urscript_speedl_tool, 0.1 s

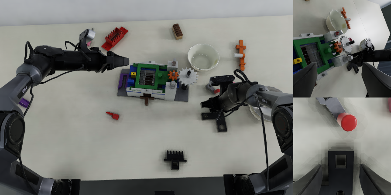R 256 813 310, -1 99 17, 100 0 8, 49. L -98 612 389, 84 48 25, 54 -74 -40, 60. Camera 830, -2 92 40, 100 2 0

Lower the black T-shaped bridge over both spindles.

speedl(in_tool([0.000, 0.000, 0.000, 0.00, 0.00, 0.00]), a=5) # right
rq_move(138) # right
speedl(in_tool([0.000, 0.000, 0.000, 0.00, 0.00, 0.00]), a=5) # left
rq_move(102) # left
